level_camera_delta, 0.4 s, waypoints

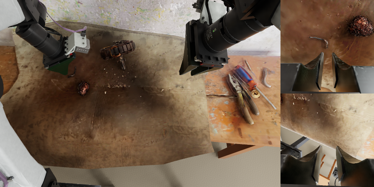R 108 367 257, -37 89 28, 93 35 11, 29. L -286 497 359, 30 95 4, 20 -2 -98, 18. Camera 550, -4 89 46, 100 4 0

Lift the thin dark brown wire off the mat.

R500500500500500500499 L499527501501500500499
